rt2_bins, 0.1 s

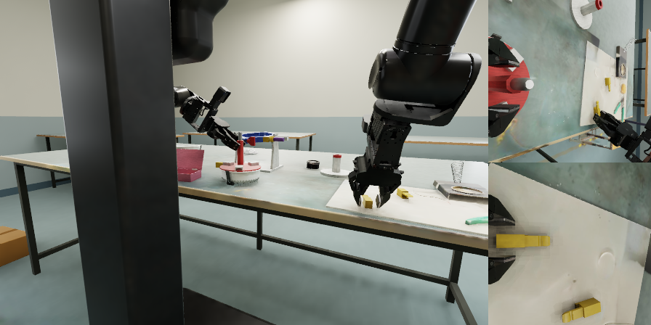R 153 -451 20, 49 9 -87, 19 -98 0, 35. L 244 -41 122, 7 -81 -58, -100 -9 1, 44. Camera -479 -451 212, 87 47 -18, 47 -88 0

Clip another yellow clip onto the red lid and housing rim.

0 128 128 128 128 128 130 255 128 128 128 127 129 128 255
